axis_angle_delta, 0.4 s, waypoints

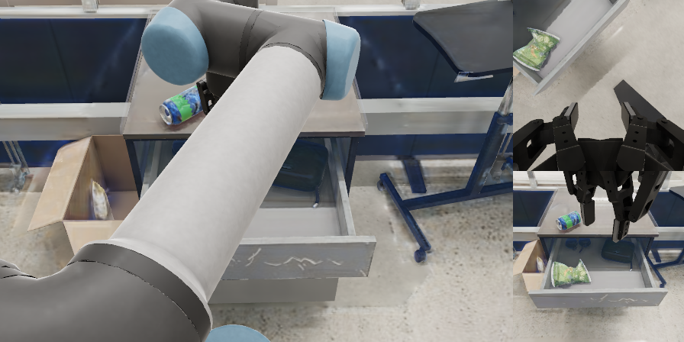R 337 -6 301, 3 -2 -100, -70 -71 -1, 51. Camera -283 -12 829, 72 -3 -69, -4 -100 0

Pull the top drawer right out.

position: 4.6 -4.1 -10.7; rotation: 0.05 0.04 -1.00 14.7; gripper: 4.2
